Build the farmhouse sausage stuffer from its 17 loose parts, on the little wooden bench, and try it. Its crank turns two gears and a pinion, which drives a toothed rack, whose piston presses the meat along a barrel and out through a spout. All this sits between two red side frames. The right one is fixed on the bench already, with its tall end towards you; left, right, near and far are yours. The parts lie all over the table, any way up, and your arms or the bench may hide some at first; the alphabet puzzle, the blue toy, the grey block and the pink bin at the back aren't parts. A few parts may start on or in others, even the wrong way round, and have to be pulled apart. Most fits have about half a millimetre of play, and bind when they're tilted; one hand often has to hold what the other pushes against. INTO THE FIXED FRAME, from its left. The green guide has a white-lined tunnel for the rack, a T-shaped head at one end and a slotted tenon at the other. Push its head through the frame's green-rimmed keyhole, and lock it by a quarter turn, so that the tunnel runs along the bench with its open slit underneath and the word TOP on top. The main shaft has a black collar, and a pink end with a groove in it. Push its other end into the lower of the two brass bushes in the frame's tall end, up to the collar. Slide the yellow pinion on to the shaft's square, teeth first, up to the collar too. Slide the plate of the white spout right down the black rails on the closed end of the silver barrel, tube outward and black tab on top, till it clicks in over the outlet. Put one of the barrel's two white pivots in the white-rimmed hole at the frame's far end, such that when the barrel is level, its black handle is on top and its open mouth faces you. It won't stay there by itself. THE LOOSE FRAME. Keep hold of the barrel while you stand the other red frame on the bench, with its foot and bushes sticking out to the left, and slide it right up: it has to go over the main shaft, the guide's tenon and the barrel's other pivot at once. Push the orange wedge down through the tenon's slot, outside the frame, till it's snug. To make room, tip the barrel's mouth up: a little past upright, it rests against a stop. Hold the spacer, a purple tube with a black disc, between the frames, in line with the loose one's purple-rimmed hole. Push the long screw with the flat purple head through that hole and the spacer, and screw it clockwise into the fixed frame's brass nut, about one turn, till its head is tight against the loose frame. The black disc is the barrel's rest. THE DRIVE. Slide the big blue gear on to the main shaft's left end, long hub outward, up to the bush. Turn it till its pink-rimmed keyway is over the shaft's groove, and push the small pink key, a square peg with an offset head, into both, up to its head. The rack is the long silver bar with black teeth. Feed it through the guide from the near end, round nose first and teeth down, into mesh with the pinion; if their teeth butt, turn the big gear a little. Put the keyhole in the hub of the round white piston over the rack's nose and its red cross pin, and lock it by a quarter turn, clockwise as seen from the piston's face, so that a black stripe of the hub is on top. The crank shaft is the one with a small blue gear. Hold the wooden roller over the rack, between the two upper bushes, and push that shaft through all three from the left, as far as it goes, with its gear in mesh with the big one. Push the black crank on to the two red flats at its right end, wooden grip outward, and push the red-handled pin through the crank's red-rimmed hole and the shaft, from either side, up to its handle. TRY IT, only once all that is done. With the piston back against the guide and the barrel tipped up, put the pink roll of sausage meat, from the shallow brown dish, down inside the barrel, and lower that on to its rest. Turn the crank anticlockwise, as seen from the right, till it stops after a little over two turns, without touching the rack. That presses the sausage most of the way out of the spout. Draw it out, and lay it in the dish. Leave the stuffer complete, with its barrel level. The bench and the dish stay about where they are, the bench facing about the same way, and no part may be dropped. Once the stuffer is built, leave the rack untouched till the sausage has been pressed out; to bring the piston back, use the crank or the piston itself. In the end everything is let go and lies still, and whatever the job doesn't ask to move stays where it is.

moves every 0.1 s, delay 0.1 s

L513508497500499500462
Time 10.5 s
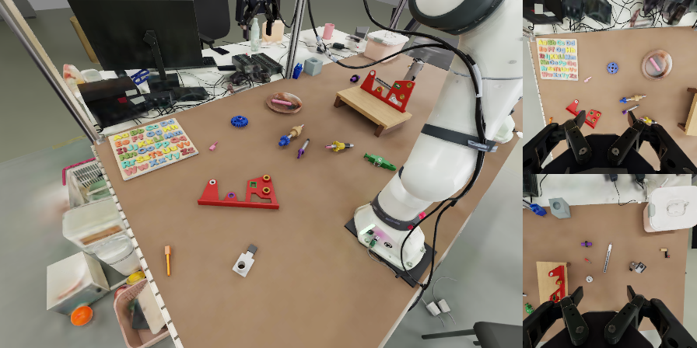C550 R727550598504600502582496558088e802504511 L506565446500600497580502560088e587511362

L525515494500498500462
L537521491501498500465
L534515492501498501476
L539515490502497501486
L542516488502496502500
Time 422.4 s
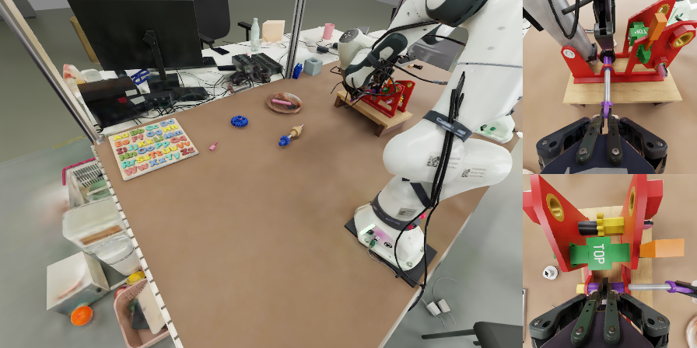C550 R668634515506600496413503450012e774519519 L632639496549583528550500413010e617517382

hold
hold
hold
hold
hold
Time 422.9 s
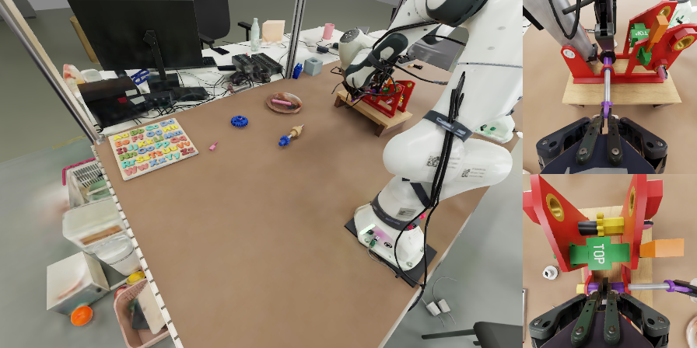C550 R668634515506600496413503450012e774519519 L633639496549583528551499414010e617517382

hold
L501500501
L503500502
L505500503
L506500503
L506500504
L506500504
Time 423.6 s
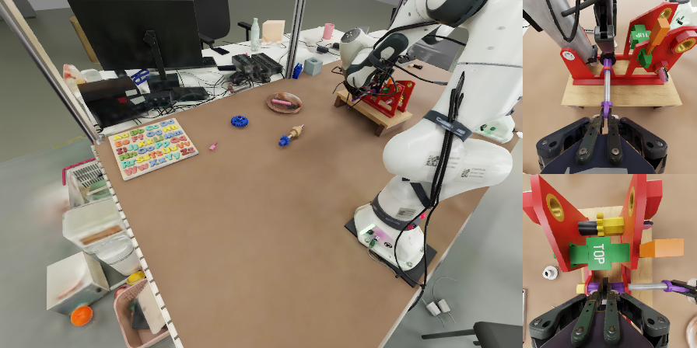C550 R668634515506600496413503450012e774519519 L634638497549583528551499414010e617517382

L508500505
L509500506
L511500507
L512500508
L513501508
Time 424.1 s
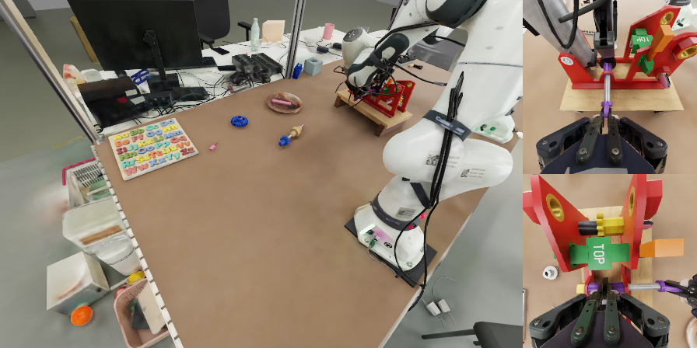C550 R668634515506600496413503450012e774519519 L637638499549583528551498414010e619518383

L513501509
L513501509
L513501509
L513501509
L512501508
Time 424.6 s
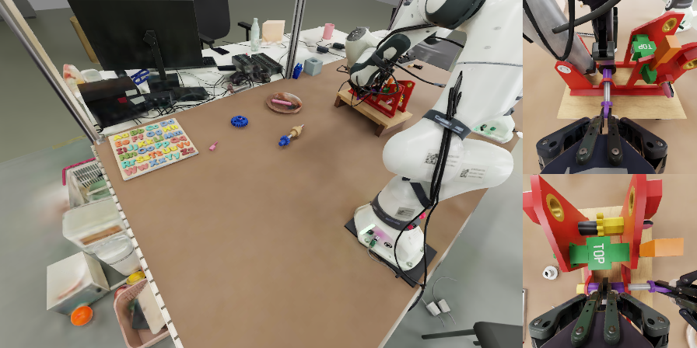C550 R668634515506600496413503450012e774519519 L642638501550582528551498414010e620519385

L510501508
L509501507
L508501506
L508501506
L508500506
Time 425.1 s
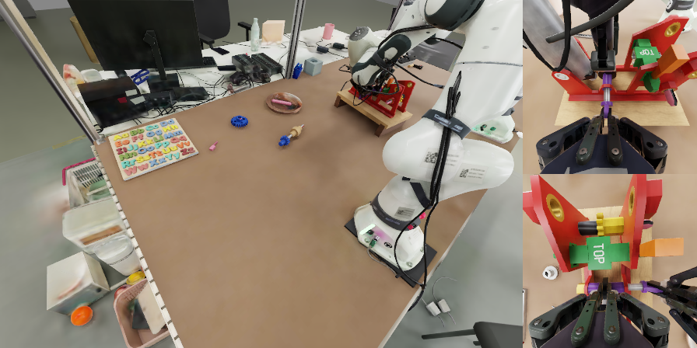C550 R668634515506600496413503450012e774519519 L645638503550582527551497414010e621521386

L506500505
L504500503
L503500503
L502500502
L502500502
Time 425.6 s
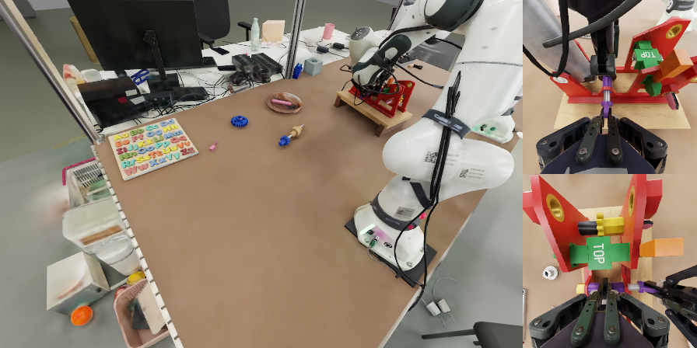C550 R668634515506600496413503450012e774519519 L647638504550582527551497414010e622521386

L501500502
hold
hold
hold
hold
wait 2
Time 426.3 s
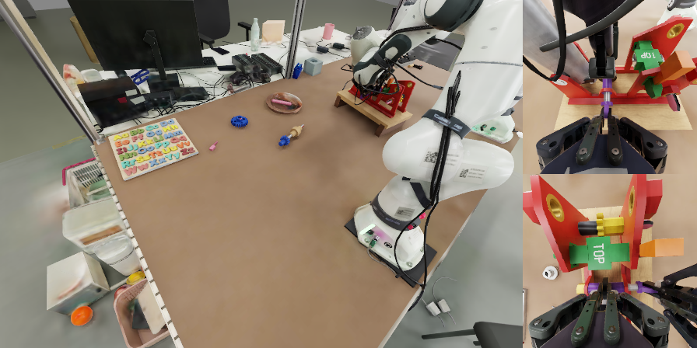C550 R668634515506600496413503450012e774519519 L647638505548583527551499414010e622521387

hold
hold
hold
L498500499500500500514
L498500499500500500513
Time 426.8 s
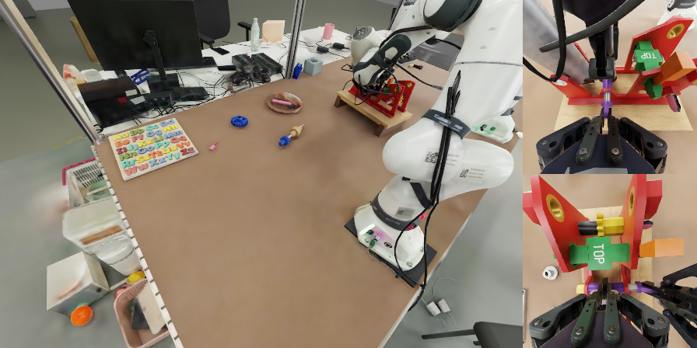C550 R668634515506600496413503450012e774519519 L647638505549583528551499414010e622521387

L498500499500500500513
L499500499
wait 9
L493488495
L486476491
L480464487498498498512
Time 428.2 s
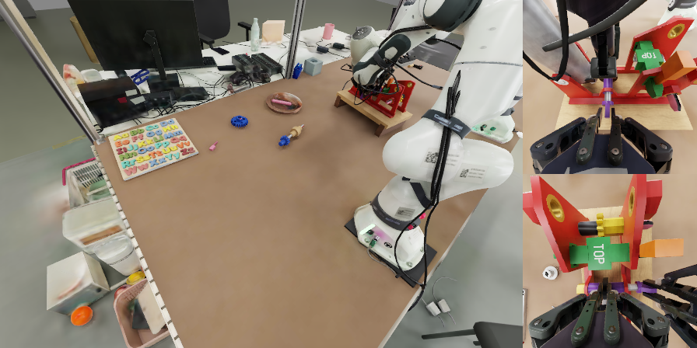C550 R668634514507600496413503450012e774519519 L647638505548583528551499414023e621521386

L478455481495495496512
L483458479490490492509
L490465480487487489500
L495473482484484487500
L498478484483483486500
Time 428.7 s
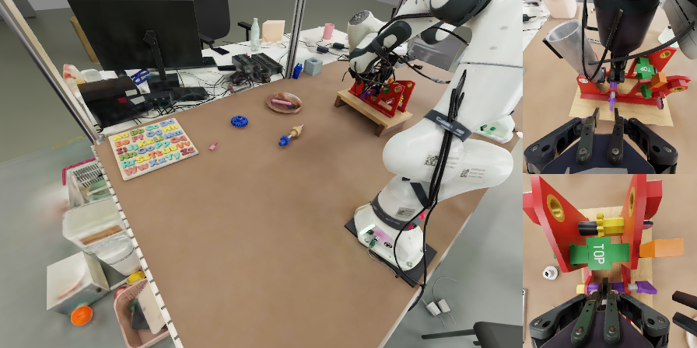C550 R668634514507600496413503450012e774519519 L640625504551582528560490420035e618516381

L499481487482483486500
L499480490483483485500
L500480493483483485500
L500479495483483484500
L501480497483483483500
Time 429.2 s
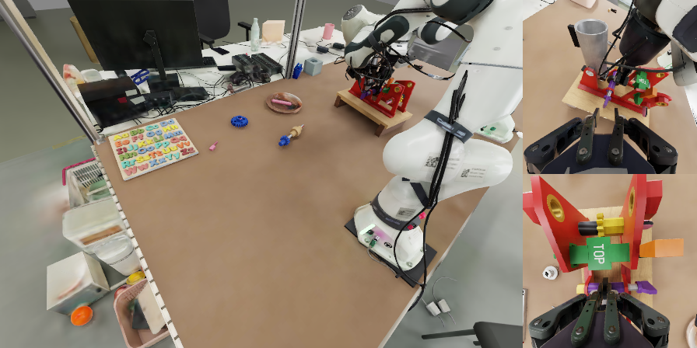C550 R668634514507600496413503450012e774519519 L639620500557579523572465440035e616515379

L502481499484482483500
L502483500484482483500
L503484500483483483500
L503486500483483483500
L502487502483483483500
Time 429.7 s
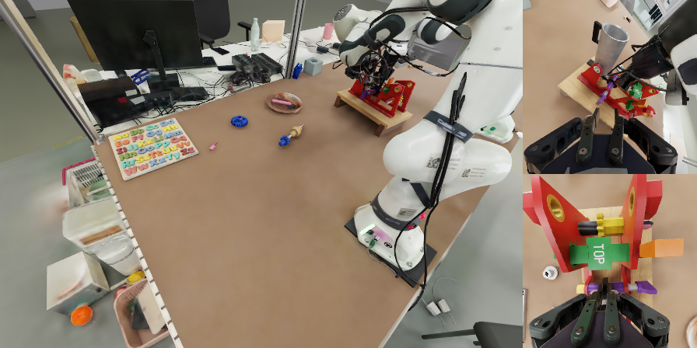C550 R668634514507600496413503450012e774519519 L638616498565573520575443467035e614515379

L502489503483483482500
L501491504483483482500
L501492505483484482500
L501492505483484483500
L501492505483484483500
